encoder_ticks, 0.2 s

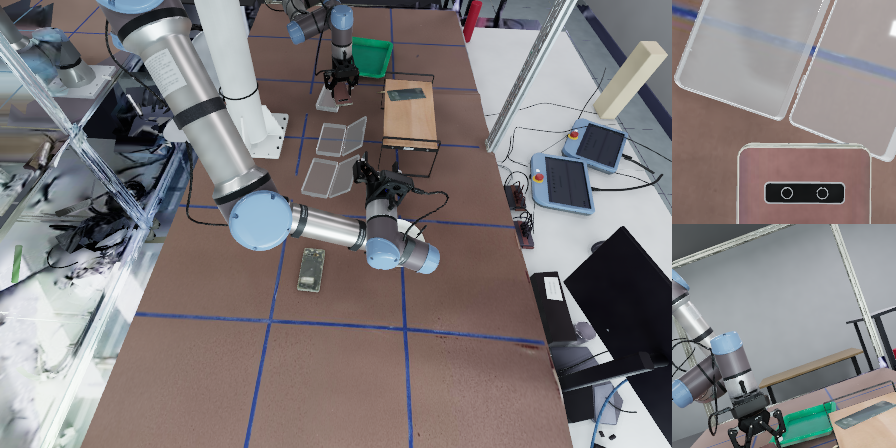R joints 67 -62 47 84 130 78, 498 -421 310, 0 100 0, 94 0 -34, 88. L joints -28 -122 -111 -80 -108 3, 358 126 125, 0 0 -100, -96 -28 0, 68. Camera 418 -1109 991, -3 56 -83, 100 7 1
2815,1344,2585,3001,3527,2934,88,1734,657,787,1135,816,2085,68

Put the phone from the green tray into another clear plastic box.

2815,1344,2585,3001,3527,2934,88,1790,522,873,1170,855,2211,51
